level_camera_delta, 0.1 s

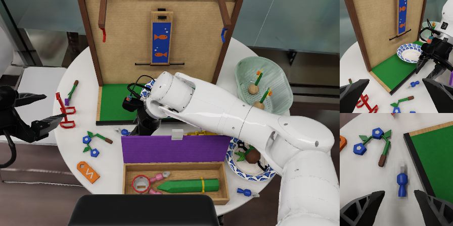R -71 787 435, -52 84 12, 23 0 97, 37. L -256 592 384, 57 47 67, 76 0 -65, 70. Camera 847, 5 84 54, 100 -6 0

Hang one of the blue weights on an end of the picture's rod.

R501499502501500500499 L500500500500500500501
